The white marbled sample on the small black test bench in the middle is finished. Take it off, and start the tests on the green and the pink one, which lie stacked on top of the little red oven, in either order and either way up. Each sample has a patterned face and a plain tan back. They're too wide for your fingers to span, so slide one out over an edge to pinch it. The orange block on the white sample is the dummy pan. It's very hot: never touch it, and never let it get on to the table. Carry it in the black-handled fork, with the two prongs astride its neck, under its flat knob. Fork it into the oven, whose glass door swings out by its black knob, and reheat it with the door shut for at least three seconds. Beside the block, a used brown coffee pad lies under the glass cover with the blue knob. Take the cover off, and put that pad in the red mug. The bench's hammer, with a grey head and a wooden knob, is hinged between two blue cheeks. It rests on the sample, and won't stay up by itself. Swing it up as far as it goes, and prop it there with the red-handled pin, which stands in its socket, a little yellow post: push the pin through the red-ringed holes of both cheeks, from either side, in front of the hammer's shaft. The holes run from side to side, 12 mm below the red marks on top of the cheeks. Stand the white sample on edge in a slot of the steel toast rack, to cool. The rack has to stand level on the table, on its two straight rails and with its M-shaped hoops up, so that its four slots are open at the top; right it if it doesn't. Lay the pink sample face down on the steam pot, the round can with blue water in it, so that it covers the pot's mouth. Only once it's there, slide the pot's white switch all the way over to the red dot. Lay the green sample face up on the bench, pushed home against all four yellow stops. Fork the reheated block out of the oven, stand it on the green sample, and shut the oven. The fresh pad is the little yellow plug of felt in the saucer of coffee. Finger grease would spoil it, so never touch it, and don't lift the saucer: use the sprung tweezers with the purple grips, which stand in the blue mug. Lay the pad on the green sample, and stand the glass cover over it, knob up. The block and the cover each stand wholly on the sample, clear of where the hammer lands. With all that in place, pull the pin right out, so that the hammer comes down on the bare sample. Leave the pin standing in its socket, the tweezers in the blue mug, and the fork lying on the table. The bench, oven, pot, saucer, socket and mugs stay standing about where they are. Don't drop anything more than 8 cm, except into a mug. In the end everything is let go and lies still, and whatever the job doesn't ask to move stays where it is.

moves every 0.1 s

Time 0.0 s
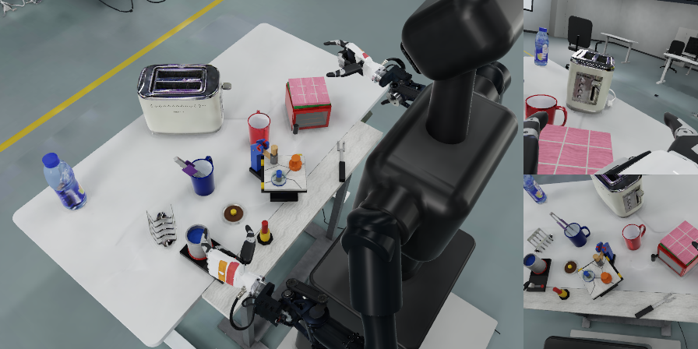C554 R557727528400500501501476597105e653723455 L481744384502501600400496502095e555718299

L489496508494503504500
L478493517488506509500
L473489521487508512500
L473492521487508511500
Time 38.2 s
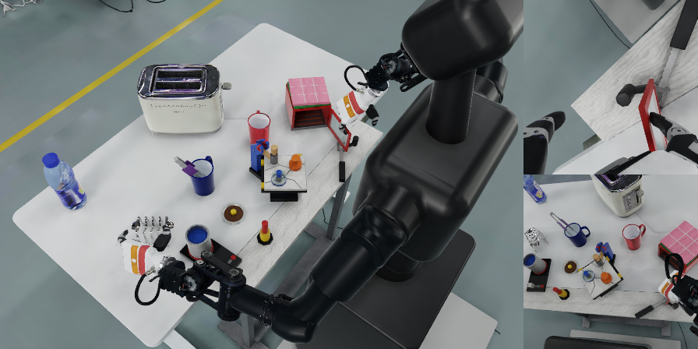C554 R580758482534594503406534490079e643666493 L428752389498541591400500498088e520723322

hold
R494492492499501502500
R486482485499503504500
R484493478499505508463
R485509473499505511463
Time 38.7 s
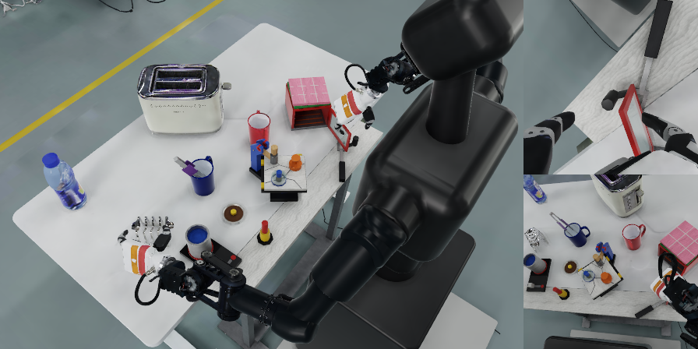C554 R575755476525597500403525495053e642667493 L428752389498541591400500498088e520723322

R492517470497505509487
R492518470496506509493
R491519469497507510491
R492518469497506509500
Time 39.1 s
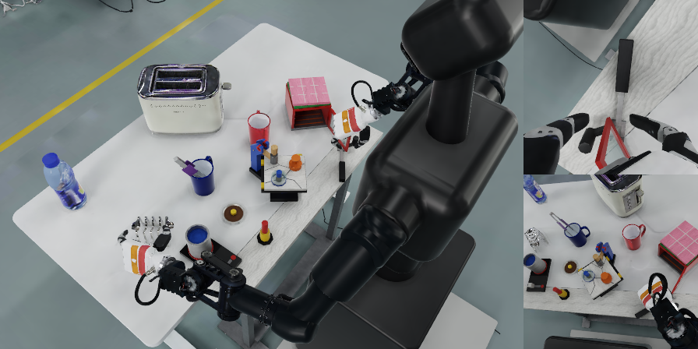C554 R570761464509600496400509503038e640679493 L428752389498541591400500498088e520723322

R494520472496504508500e527565476
R498522478496506506500
R500521482497505504500
R498514487498503503500
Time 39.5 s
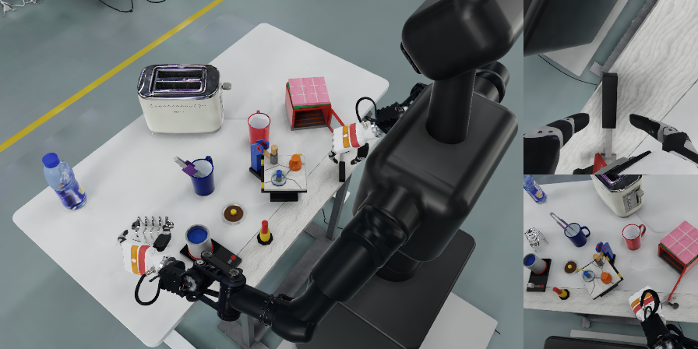C554 R567769456499600493400500508038e648699484 L428752389498541591400500498088e520723322

R500513494e509519485
R500512499e509515487
R502512500
R501510500
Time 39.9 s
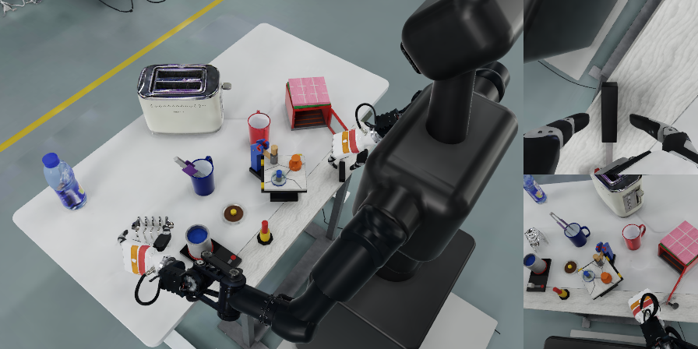C554 R567773455498600492400499509038e651704480 L428752389498541591400500498088e520723322

R500508500
R500508499e506510490
R500508500e507511488
R502509500
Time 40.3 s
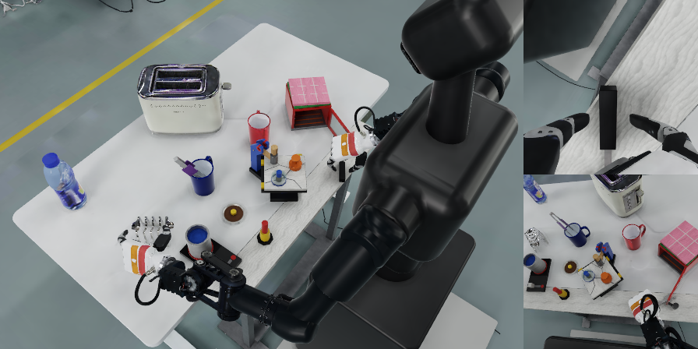C554 R567776455498600492400499509038e652707477 L428752389498541591400500498088e520723322

R501505500
hold
hold
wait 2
R500504501
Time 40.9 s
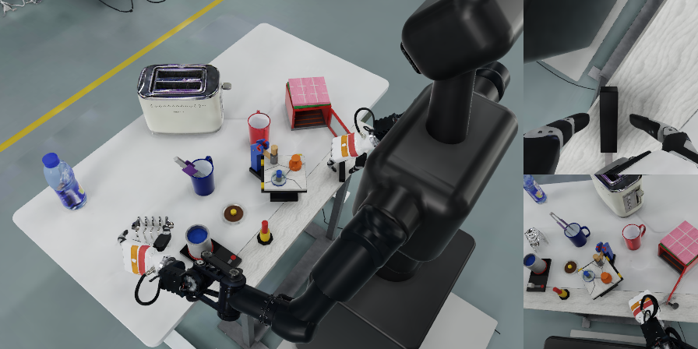C554 R567777455498600492400499509038e652707477 L428752389498541591400500498089e520723322

R500507501
R501508500
R500507500
R500505500
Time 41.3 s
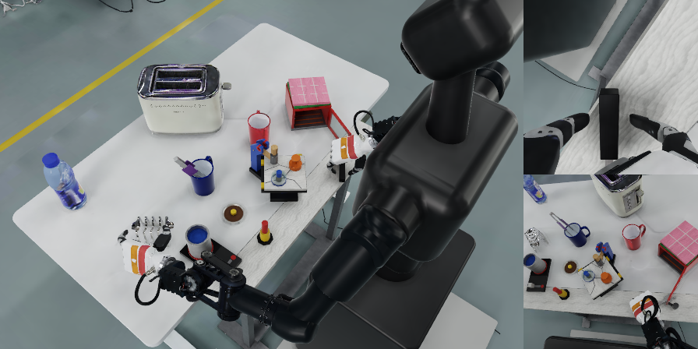C554 R567780456499600492400499509038e652708476 L428752389498541591400500498089e520723322

R500504500
R500505500e502505495
R500503499500500500464e502504495
R501501500500500499464
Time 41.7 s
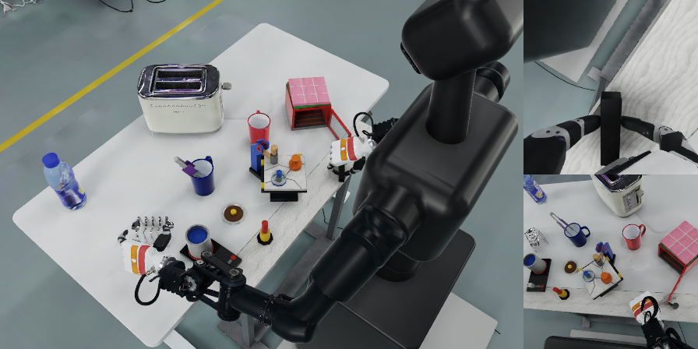C554 R567781455499600492400499509017e652709475 L428752389498541591400500498089e520723322

R500500501500500500488
R499500500500500500488
R499500500500500500488
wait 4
R500499499500493500490
R500499498500485500490
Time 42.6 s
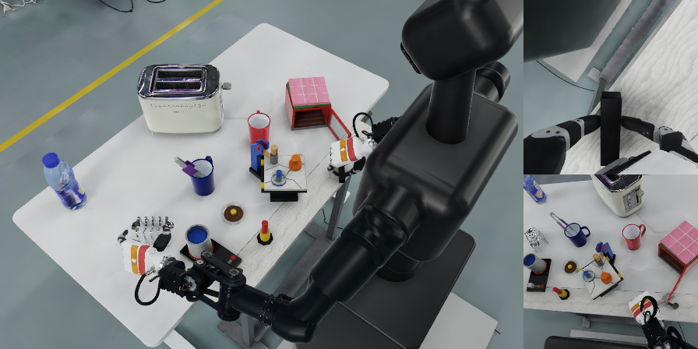C554 R567781454500600491400500502017e652707476 L428752389498541591400500498089e520723322

R499498499501482500490
R499498499501482500490
R499483501500485501490e491475521
R499470503501488501490e493467522
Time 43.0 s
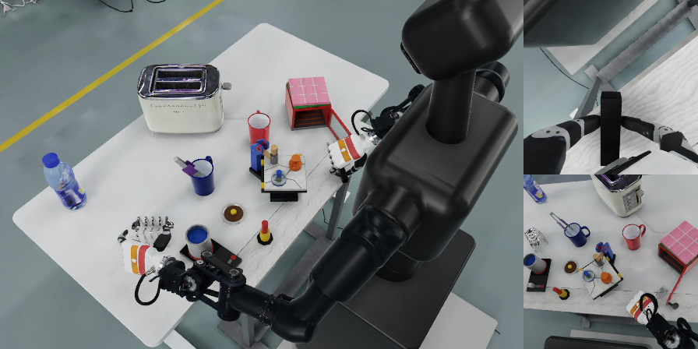C554 R568777453502600491402500478017e650699483 L428752389498541591400500498089e520723322

R497459498501486501490
R498457491500484501490
R496460487500483502490
R497466482500483502490
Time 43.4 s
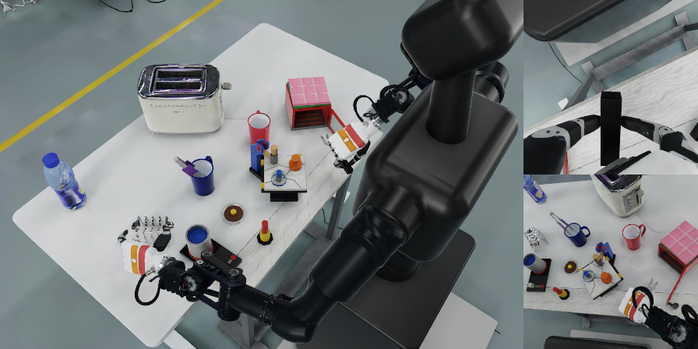C554 R567762449503600491410499456017e648689489 L428752389498541591400500498089e520723322

R497471480500482502490
R497474480500482502490
R496477480500483502490
R496479479500482502490e481489508
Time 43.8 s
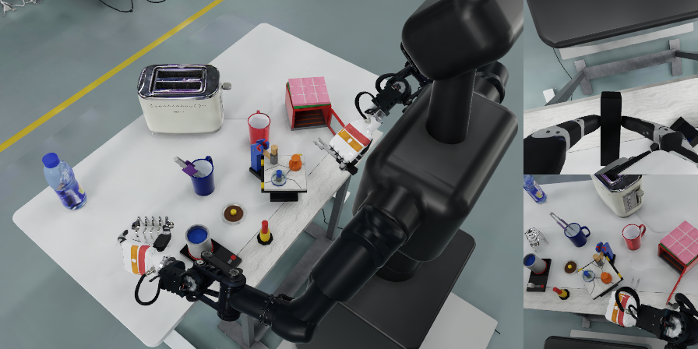C554 R567752440504600491425497434017e643685491 L428752389498541591400500498089e520723322

R497482479500482502490e479490508
R497483479500482502490
R497489479500482502490
R497495482500484502490
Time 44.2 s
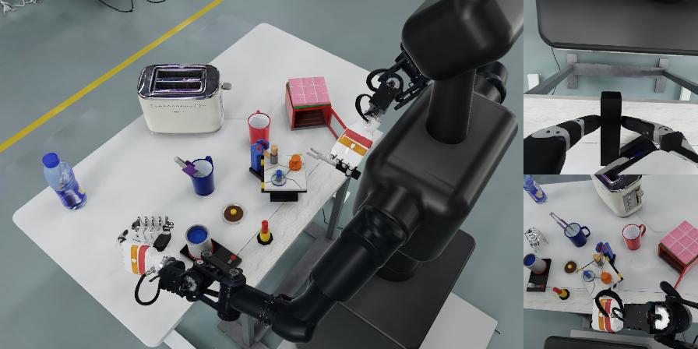C554 R566747431504600492444496417017e635683494 L428752389498541591400500498089e520723322

R498498487499490501490
R497503494500495501490
R497508499e491496502
R498509500e492494502
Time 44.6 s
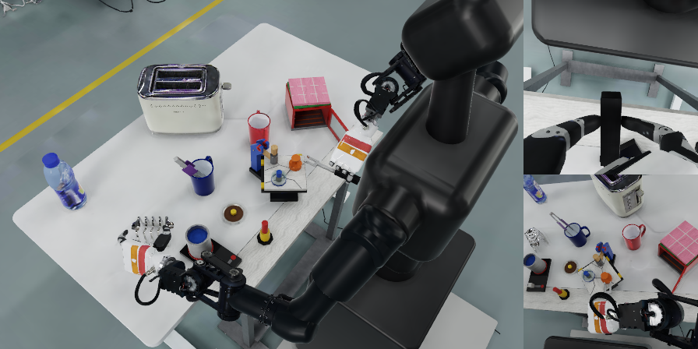C554 R565749429504600492450495414017e631684494 L428752389498541591400500498089e520723322

R498507501
R498506500
R498506500500499500490
R499507499
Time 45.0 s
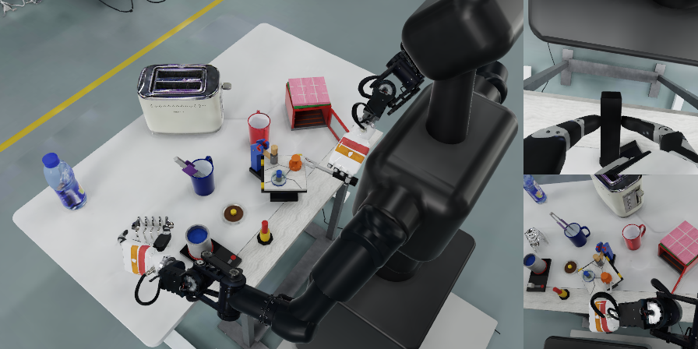C554 R565751429504600492451495413017e629684494 L428752389498541591400500498089e520723322

R499506499e493494502
R500503499e494493502
hold
hold
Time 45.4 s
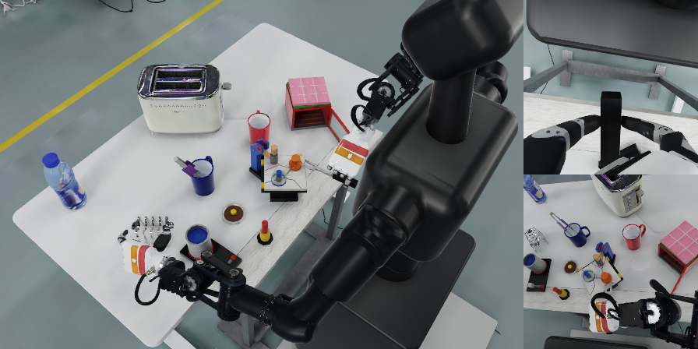C554 R565753429505600492451495413017e627683495 L428752389498541591400500498089e520723322

hold
R491499503499498500490
R484499506499497500490
R481499509
R483499508
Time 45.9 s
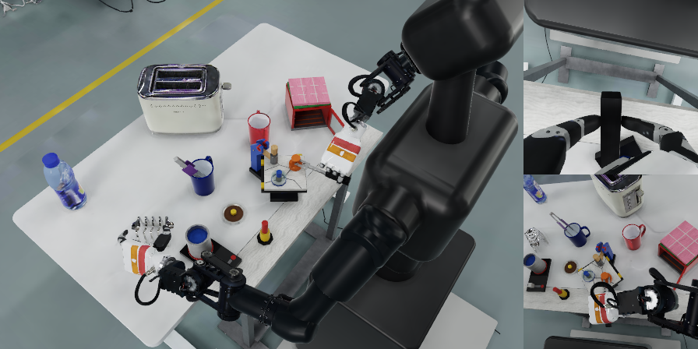C554 R559753431505599491453495412017e623682495 L428752389498541591400500498089e520723322

R484499508e486492501
R485499508e485490501
R490493506
R495487502
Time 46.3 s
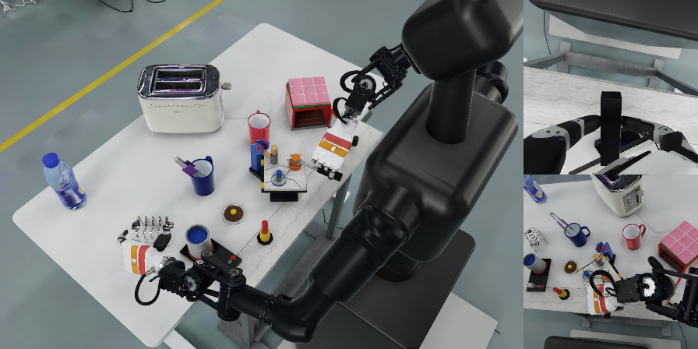C554 R554751434505599491453494412017e620679495 L428752389498541591400500498089e520723322

R500477500
R503469500
R500478509501507501490
R497491519501515501490
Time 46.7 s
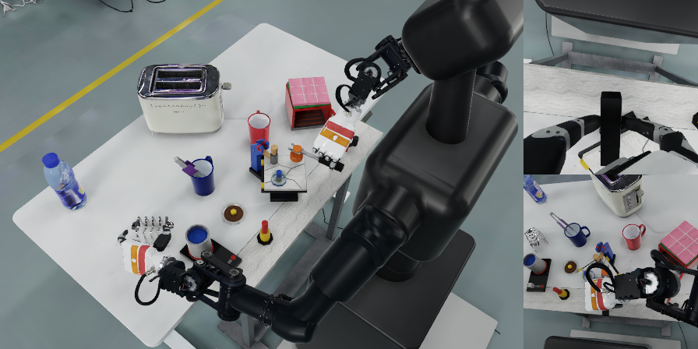C554 R554742436504600491447495416017e623674496 L428752389498541591400500498089e520723322

R498502521500517500490
R499506517500514499490
R500507514500511499490
R500506511500509500490
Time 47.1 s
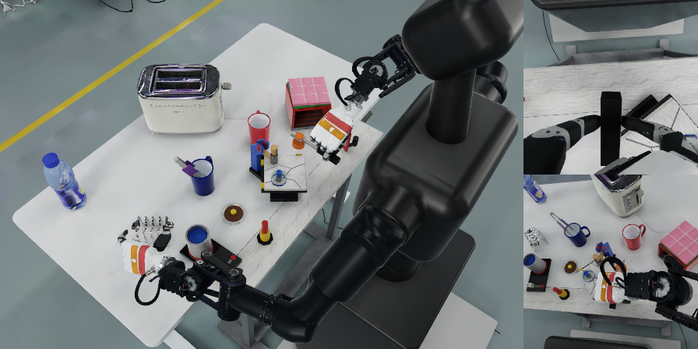C554 R553744443502600491431495427017e629674496 L428752389498541591400500498089e520723322

R500506508499507500490
R500505506499505500490
R500504506500505500490
R500504506500505500490
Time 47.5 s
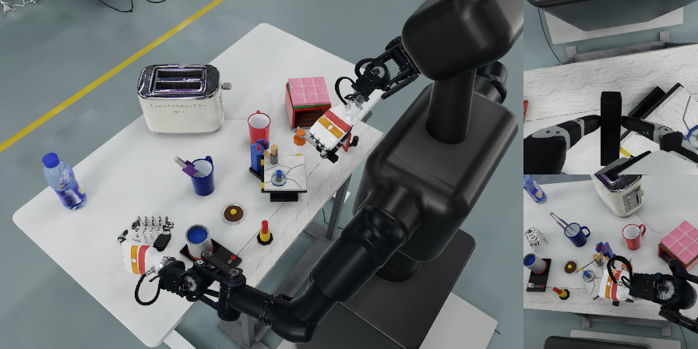C554 R553745446501600491426494433017e631675495 L428752389498541591400500498089e520723322

R501504505500505499490
R501504505500505499490
R501503502
hold
